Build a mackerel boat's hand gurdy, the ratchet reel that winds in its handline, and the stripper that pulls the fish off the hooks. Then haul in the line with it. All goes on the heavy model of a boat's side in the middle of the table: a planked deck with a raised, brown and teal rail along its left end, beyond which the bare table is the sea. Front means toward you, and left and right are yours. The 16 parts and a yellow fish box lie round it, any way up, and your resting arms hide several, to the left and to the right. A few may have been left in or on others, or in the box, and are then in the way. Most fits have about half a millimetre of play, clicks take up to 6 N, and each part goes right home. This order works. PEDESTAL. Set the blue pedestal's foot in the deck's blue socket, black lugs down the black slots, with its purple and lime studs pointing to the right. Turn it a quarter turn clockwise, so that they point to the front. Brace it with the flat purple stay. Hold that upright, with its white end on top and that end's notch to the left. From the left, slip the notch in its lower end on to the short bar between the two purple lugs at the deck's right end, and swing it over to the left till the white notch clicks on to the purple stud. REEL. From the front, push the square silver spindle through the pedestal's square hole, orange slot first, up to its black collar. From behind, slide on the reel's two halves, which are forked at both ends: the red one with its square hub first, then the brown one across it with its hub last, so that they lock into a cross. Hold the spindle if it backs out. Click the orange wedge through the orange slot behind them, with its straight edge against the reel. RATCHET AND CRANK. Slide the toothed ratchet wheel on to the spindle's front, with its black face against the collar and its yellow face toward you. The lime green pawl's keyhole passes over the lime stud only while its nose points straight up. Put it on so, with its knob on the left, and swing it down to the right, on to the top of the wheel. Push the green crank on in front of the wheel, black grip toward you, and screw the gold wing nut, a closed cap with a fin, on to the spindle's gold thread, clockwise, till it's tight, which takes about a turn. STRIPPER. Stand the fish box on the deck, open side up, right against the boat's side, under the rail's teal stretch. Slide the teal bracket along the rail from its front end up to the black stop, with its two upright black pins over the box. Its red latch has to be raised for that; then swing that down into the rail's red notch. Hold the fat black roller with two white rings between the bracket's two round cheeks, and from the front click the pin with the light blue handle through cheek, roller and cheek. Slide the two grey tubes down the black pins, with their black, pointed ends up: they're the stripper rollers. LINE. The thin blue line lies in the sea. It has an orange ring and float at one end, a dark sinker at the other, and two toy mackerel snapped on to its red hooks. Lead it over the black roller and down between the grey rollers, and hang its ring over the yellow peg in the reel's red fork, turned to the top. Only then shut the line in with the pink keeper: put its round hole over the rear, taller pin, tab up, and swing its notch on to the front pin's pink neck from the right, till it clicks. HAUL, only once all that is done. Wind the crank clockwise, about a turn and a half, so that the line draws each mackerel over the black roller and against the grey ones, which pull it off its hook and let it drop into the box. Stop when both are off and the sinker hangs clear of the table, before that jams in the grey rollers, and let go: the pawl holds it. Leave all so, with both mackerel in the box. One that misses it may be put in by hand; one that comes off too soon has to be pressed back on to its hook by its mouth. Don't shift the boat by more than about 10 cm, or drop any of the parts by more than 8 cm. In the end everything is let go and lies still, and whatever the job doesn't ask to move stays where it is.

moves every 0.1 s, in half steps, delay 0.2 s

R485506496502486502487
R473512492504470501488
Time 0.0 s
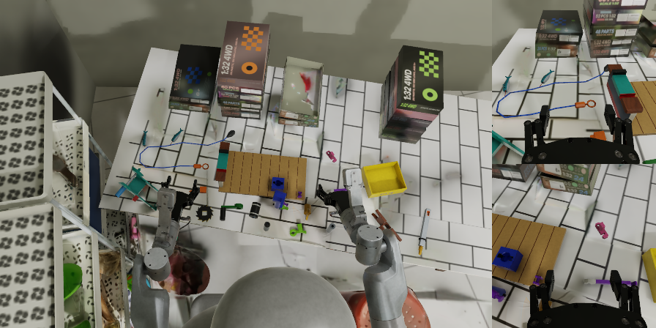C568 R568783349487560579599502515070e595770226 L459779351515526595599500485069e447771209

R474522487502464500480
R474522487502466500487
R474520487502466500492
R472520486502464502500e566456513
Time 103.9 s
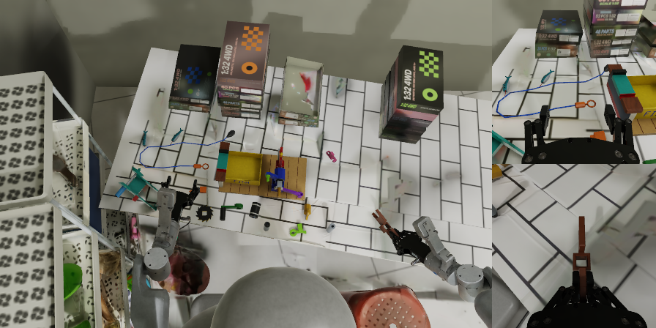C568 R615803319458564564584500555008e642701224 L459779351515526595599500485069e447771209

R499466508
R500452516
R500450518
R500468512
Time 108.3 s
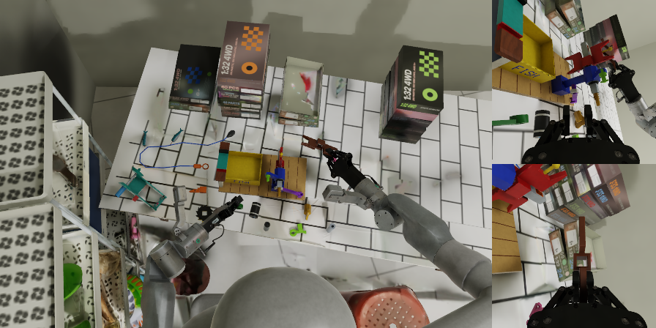C568 R562776375442519579527413540008e633716267 L501782337570521568542411485018e448773214

R462520519515490490493 L527504492492506483500
R449520527526486486493 L539504487489508475500
R433526529530484484493 L548504485484510468500
R433528529528484482493 L553502491486510468500e504504518
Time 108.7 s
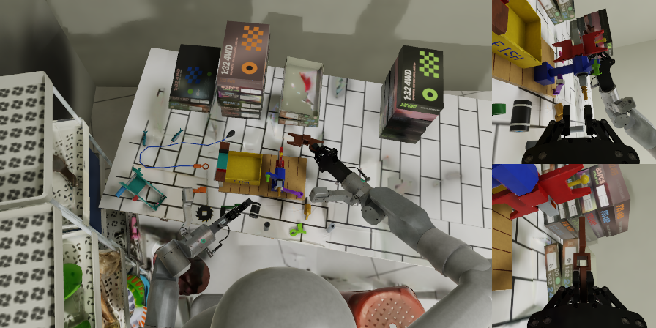C568 R553779380436512576515405528008e626721275 L508783335576515563526404491018e447773216

R462518517515490490493e462520529 L532500500492504483500e480502517
R462516519517490490493 L530504500492506487500
R469516510517492490493 L537502517494506489500
R469512496509494495493 L540502531497502492500
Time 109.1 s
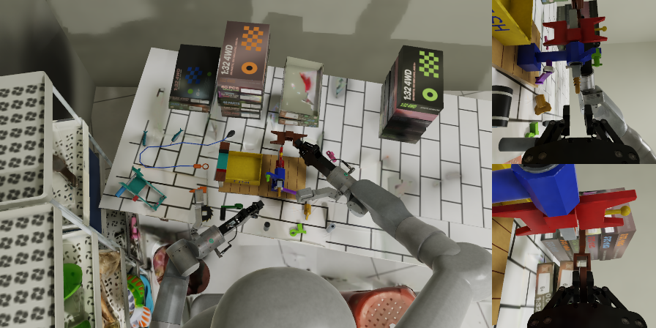C568 R542783385430506571503401512008e616726284 L516783334581506558508400499018e448774219

R485510492505496495493 L533496536499500494500
R489506493506498497493 L526498529e491504540
R492504497 L517498520e478502531
R494504489 L509502507
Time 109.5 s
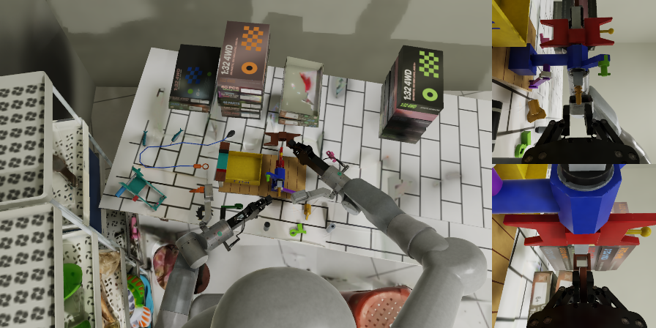C568 R538785385427504569499400504008e612728286 L523783339582502557502400501018e451775224

R496502482
R499502480
R502502484
R500502484 Le481498509
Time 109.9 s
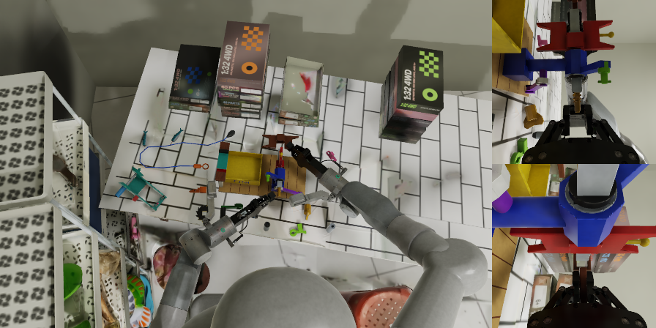C568 R536785383427503569498400503008e613729285 L525783340582502557502400501018e448775228

R500502484 Le477498509
R500502486
R501502492
hold
